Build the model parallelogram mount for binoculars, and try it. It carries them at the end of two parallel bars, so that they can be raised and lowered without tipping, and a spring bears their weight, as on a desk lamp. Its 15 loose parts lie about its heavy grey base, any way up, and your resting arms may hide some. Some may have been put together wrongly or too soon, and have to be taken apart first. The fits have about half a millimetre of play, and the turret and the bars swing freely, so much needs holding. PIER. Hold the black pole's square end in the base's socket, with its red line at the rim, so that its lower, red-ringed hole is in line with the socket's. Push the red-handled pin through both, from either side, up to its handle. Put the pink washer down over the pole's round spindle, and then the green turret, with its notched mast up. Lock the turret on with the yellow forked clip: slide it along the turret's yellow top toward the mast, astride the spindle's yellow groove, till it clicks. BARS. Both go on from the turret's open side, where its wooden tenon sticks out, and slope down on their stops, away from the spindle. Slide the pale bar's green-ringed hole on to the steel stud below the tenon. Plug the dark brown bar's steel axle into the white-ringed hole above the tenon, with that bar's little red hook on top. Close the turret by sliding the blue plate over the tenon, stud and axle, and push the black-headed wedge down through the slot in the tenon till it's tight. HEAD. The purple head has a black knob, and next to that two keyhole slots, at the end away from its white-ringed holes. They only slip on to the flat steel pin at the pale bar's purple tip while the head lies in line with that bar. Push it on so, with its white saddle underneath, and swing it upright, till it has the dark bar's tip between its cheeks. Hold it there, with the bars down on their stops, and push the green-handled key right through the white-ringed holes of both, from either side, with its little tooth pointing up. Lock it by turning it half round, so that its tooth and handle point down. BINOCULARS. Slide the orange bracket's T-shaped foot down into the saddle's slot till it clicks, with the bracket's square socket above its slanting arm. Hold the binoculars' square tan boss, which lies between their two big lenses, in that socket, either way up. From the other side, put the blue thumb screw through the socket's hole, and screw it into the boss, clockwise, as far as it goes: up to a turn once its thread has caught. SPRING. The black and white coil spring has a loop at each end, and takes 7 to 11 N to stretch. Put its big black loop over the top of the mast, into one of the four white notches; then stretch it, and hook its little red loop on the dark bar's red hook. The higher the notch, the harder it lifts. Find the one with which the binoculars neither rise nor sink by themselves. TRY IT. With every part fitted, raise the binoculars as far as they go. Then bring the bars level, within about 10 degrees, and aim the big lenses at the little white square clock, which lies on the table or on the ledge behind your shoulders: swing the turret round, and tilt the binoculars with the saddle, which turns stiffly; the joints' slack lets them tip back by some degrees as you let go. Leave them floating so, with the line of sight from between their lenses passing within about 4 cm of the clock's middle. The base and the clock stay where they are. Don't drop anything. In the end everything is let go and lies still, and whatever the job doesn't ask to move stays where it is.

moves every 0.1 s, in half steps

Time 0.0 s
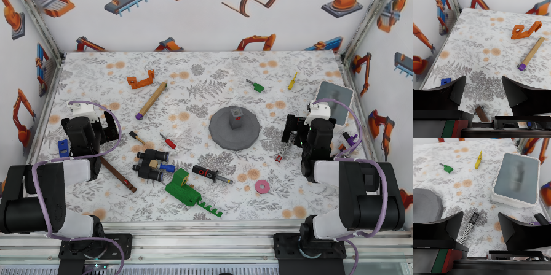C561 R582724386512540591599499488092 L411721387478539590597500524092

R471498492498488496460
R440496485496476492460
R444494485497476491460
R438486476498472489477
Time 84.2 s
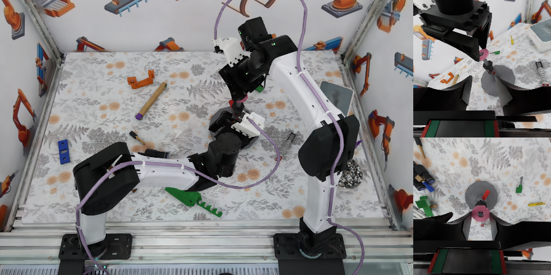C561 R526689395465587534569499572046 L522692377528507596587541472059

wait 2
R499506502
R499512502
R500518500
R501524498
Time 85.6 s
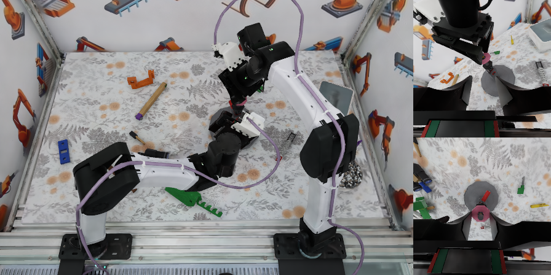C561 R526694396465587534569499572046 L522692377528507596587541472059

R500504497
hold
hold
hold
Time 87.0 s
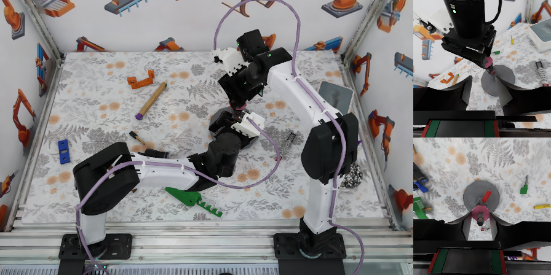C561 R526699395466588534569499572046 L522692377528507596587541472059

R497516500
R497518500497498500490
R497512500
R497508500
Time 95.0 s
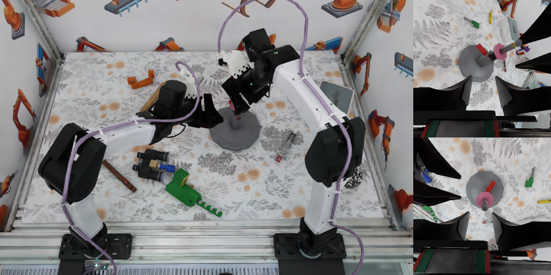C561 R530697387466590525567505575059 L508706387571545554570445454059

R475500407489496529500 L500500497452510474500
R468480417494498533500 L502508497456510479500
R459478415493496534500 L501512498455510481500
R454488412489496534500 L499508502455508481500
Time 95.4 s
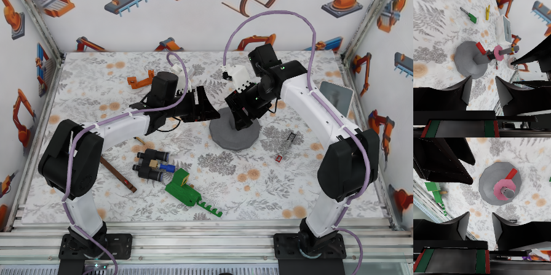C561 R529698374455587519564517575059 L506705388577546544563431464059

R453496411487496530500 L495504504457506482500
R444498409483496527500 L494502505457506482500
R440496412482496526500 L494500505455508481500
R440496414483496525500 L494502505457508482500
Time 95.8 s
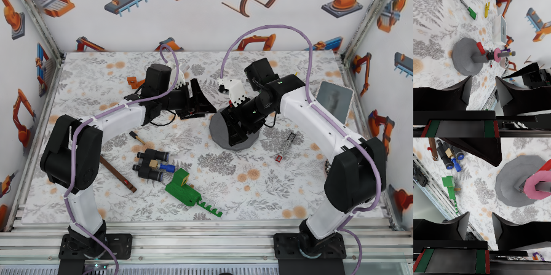C561 R522701362447584509560530574059 L504703390581546536556421475059

R436500417484496523500 L492500504455506481500
R431504420483498520500 L491500503455506481500
R429504426485498519500 L492498504455506481500
R425510436486500517500 L490496508455506481500
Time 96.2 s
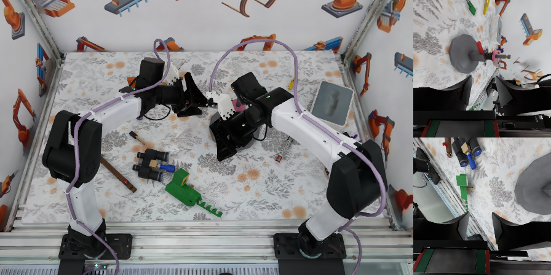C561 R514704352442582500555539574059 L502701391584545530550414487059

R422514443489500516500 L489492509453508480500
R423516449490502515500 L489492509455508481500
R420526457491502513500 L487492508453508480500
R419536463490504510500 L485492507452506478500
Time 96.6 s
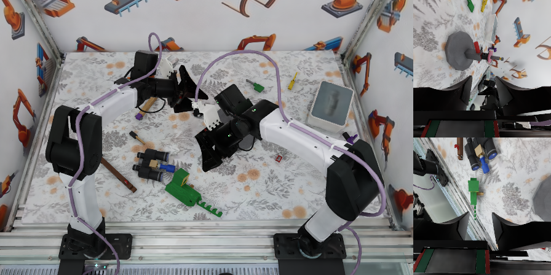C561 R502707345438578496551545573059 L499697394589541522541409502059

R420544468490504508500 L485492507453506480500
R422550472491504506500 L482486512449508479500
R427548478494506505500 L482482515447508478500
R443540484496506502500 L485486511453508480500
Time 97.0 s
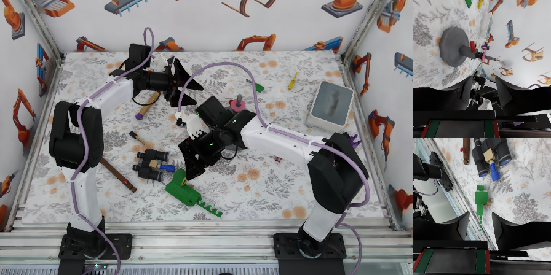C561 R491714341437577492549549572059 L496693398592535515533407517059

R465526490499508502500 L481488509449508479500
R483514496499508502500 L481488509449508479500
R492506497500506503500 L482486515452508478500
R495508494 L482490512455508481500
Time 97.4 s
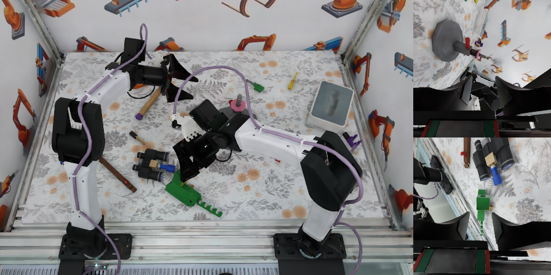C561 R488715341436576492550549572059 L493689401595530509525408531059

R497508493 L487492508460508484500
R499510492 L489496505464508485500
R500508490 L489500505466506486500
R499504492 L488502506468506487500
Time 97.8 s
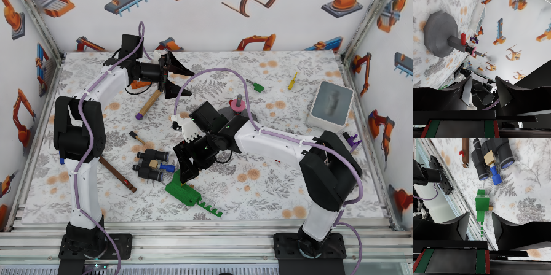C561 R488717340436576493551550570059 L491686402597525506521410539059

R498498496 L488502511468506487500
R500494500 L488502511469506488500
R500494500 L490506508474506489500
R500494500 L493510503477506491500
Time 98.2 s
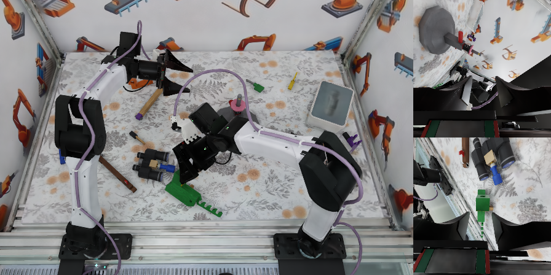C561 R487717340436576493551550570059 L490684403597523504519412544059

R500496500 L496514502480504493500
R500496500 L498516503482504495500
R500496500 L498516503482504495500
R501496498 L498516503485504494500
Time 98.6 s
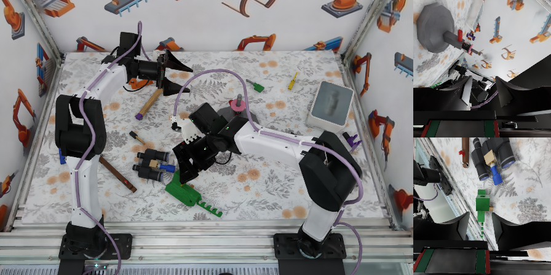C561 R487717340436576493551550570059 L490684403598522503518413546059

R501496498 L496516502486504495500
R500496500 L497510500490502498500
R500494500
R500494500 L498494499
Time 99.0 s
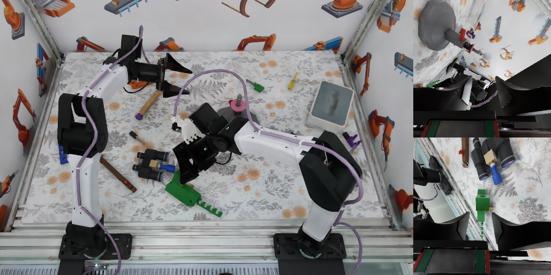C561 R487717340436577493551550570059 L490686404598520500517416552059

R500494500 L500496500
hold
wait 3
R490516500
R478530500
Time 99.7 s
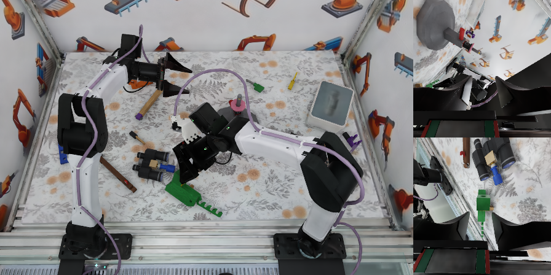C561 R487716340436576493551549570059 L490685403598520500517416552059

R480530501
R477542501
R481554503498504496500
R479562502496504495500
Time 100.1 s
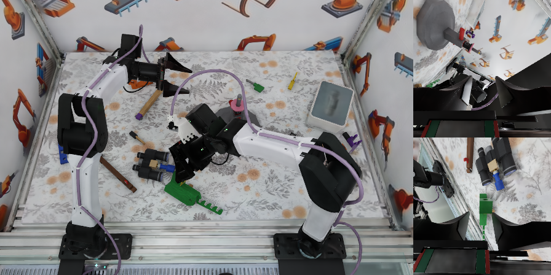C561 R483716341433574496549549572059 L490685403598520500517416552059

R482564497495502494500
R487566491491500491500
R490560490491500491500
R491548499495502494500
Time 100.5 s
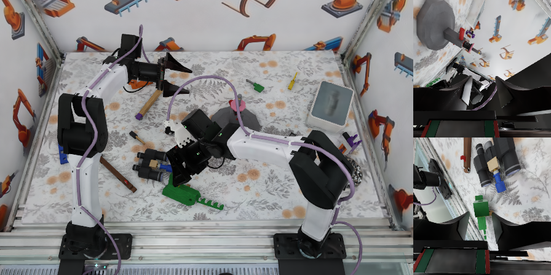C561 R481721339434575495549549572059 L490685403598520500517416552059

R489544502496502495500
R489546502496502495500
R490548500495502494500
R494544501495502494500
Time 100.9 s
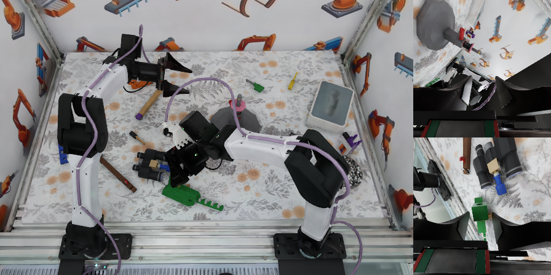C561 R480723340434575495549549572059 L490685403598520500517416552059

R497538500495502494500
R499534502496502495500
R500534500496502495500
R500534500496502495500
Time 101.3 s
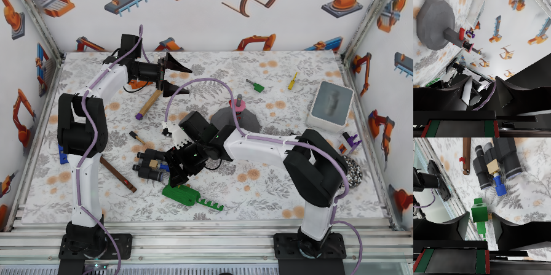C561 R480723340433574495549549572059 L490685403598520500517416552059

R500534500495502494500
R501530498495502494500
R501520498
R500506500
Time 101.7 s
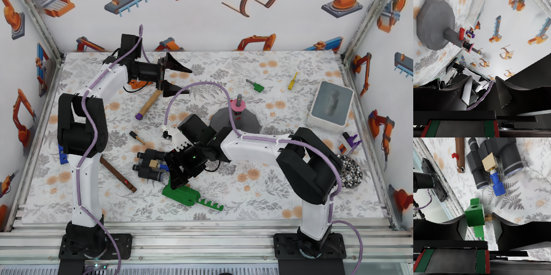C561 R480727340436576494551549570059 L490685403598520500517416552059

hold
hold
hold
hold
R500500500500500500460
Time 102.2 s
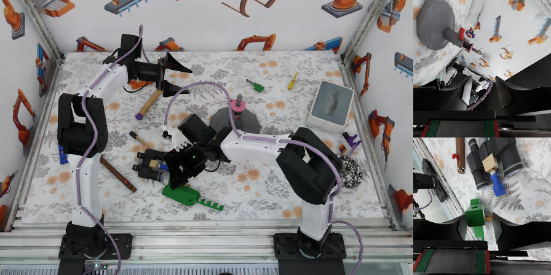C561 R479727340435576494551549570051 L490685403598520500517416552059

R500500500500500500460
R503502500501500498460
R506504502501500496465
R506504502501500496465
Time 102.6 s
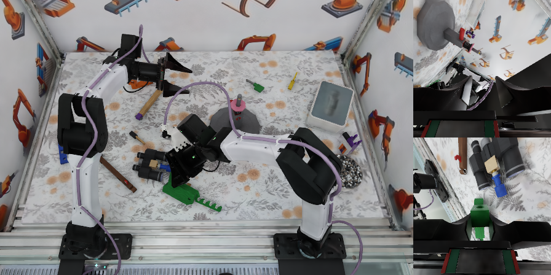C561 R479727339434575494550550570035 L490686404598520500517416552059

R506504502500500497465
R506504502
R507504500
R506504499
R506504499
R506504499
R506502499
R504502498
R504502498
hold
R503490500
R503480500
R503468500
R501458498
R509420511490512500490
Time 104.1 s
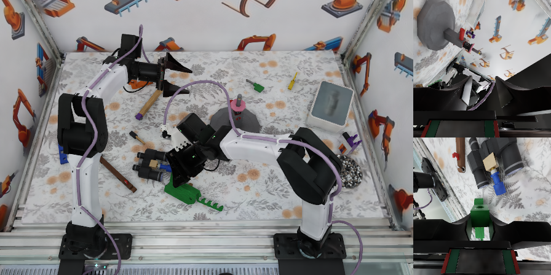C561 R480726339438578493553548570035 L490686404598520500517416551059

R516380526480524501490
R520350538472534505490
R517330546469540510490
R521334537465542515490
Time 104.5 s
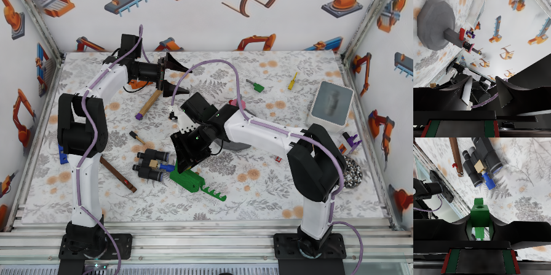C561 R485716346442581494564550558035 L490686404598520500517416551059

R521340522461542514490
R521352515458542515490
R520358517457542516490
R520370517457542516490
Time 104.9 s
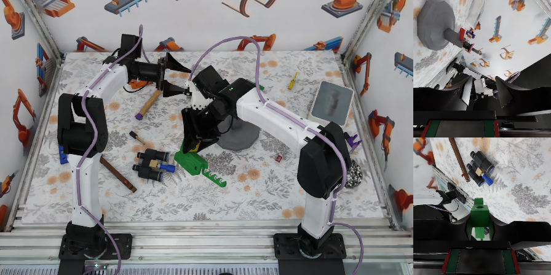C561 R490698353442581495576557531035 L490686404598520500517416551059

R520384517455542515490
R517400517453540516490
R515414520451540514490
R515428520449542513490
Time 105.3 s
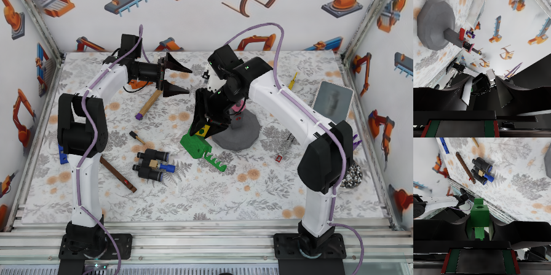C561 R496687359440580494580560505035 L490686404598520500517416551059

R516432523451542514490
R516432523453542516490
R513432526454542517490
R513438526454542517490
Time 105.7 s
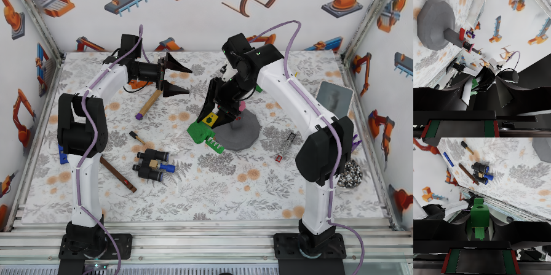C561 R501683365439579492578558477035 L490686404598520500517416551059

R513442526453544518490
R512448528455544520490
R513450531455544520490
R512452532456544521490
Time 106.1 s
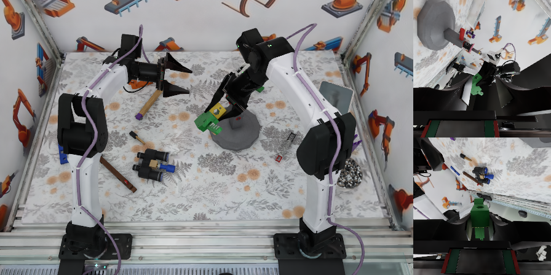C561 R506681371438578490571551451035 L490686404598520500517416552059

R510454534456544521490
R512456535456544521490
R511458537458544522490
R513460538457544523490
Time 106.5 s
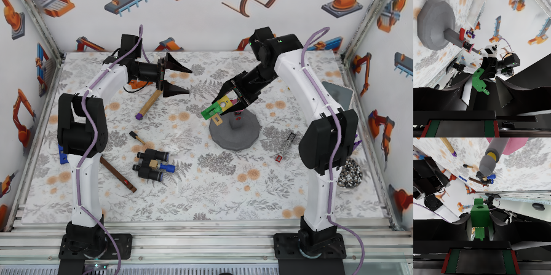C561 R511681376435575490557540429035 L490686404598520500517416552059

R513462538457544523490
R513466538457544523490
R514470539457544523490
R514470539456544525490
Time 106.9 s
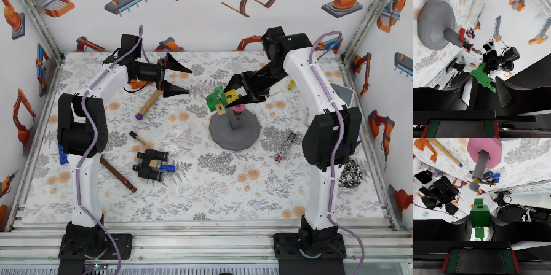C561 R515681382432573491542529414035 L490686404598520500517416552059

R516474540454546524490
R505476528464534524490
R503478527467530523490
R502476526468528524490
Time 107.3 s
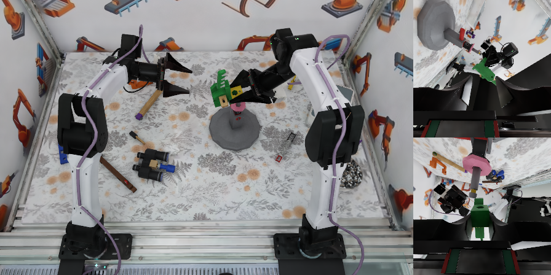C561 R519682387429570492525514404035 L490686404598520500517416552059

R504474529471528524490
R503474524477524523490
R500472522480522522490
R496470519481520523490
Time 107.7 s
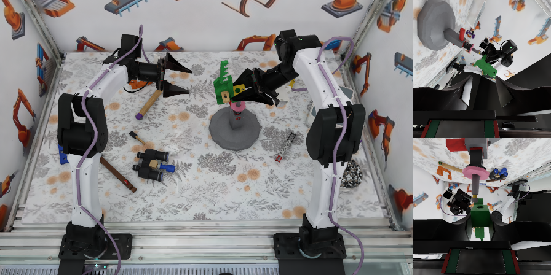C561 R521683389427568492515505401035 L490686404598520500517416552059

R498470520483520525490
R500472524484520523490
R503474527484520523490
R499470526487518522490
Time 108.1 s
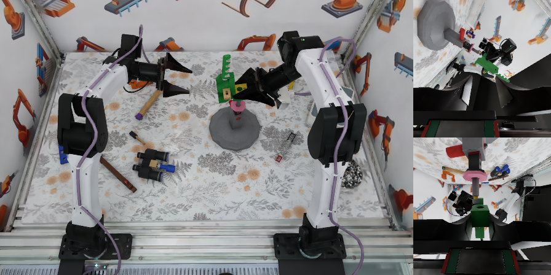C561 R522684391426567493508498400035 L490686404598520500517416552059

R495470521491514523490
R493468517495510521490
R491466513498508520490
R491468513498508520490
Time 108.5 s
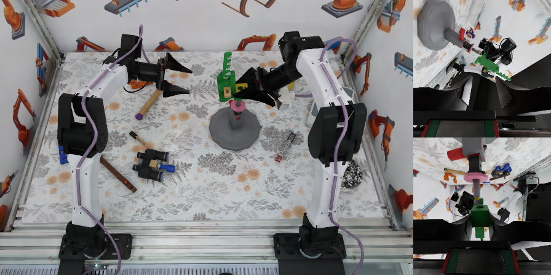C561 R523684392425566493505495400035 L490686404598520500517416552059

R491468513498506520490
R491470509499504519490
R493474507500502514490
R492480504501502513490
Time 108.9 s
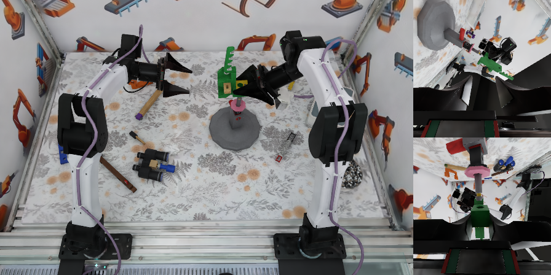C561 R522681393421562495502494400035 L490686404598520500517416552059

R494486501501500508490
R497490500
R500496497
hold
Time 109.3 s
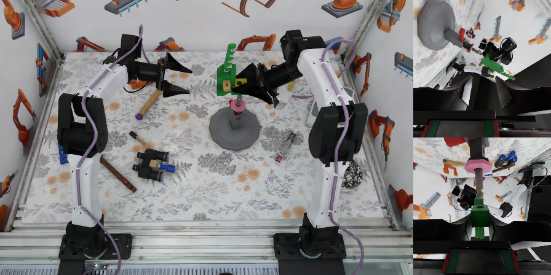C561 R521680394419559495502494400035 L490686404598520500517416552059

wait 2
R504506498
R507512497502500501490
R508516499
R508516499503500502490
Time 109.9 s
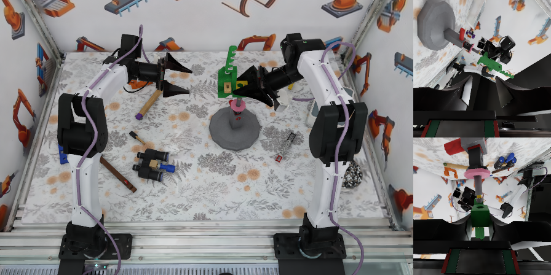C561 R522683394419559494501492400035 L490686404598520500517416552059

R506508499507498505490
R505508496508498506490
R503500495509496504490
R502494497510496502490
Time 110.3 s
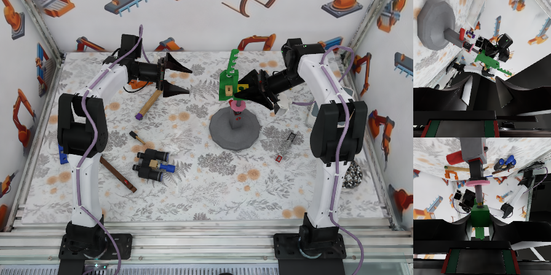C561 R523686394418557494501491400035 L490686404598520500517416552059

R500484497510496502490
R500486497510498502490
R500486497509498501490
R501486496509498501490
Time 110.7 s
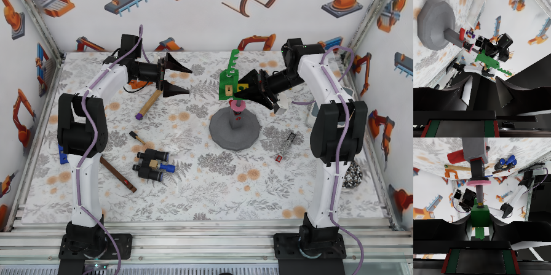C561 R523686394418557494501492400035 L490686404598520500517416552059

R501486496507498500490
R501486496507498500490
R501486496506498502490
R501488496
